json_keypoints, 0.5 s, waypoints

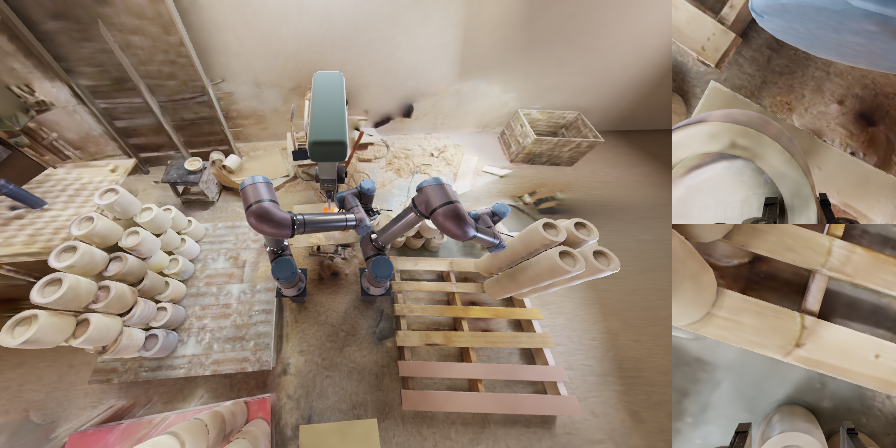R 243 -809 367, 0 1 -100, -25 97 1, 61. L 300 -161 474, -1 0 -100, -51 86 0, 28. Camera -340 -8 1534, 51 -1 -86, -1 -100 0
{"right": {"points": [242.6, -810.0, 486.6, 252.9, -848.3, 366.4, 232.6, -770.3, 366.8]}, "left": {"points": [300.4, -161.5, 594.2, 287.6, -140.7, 474.3, 312.0, -181.8, 474.1]}}

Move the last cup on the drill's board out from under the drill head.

{"right": {"points": [242.1, -809.5, 486.9, 252.4, -848.0, 366.8, 232.1, -770.2, 367.1]}, "left": {"points": [308.7, -171.5, 580.0, 303.1, -163.1, 460.0, 313.1, -180.4, 460.0]}}
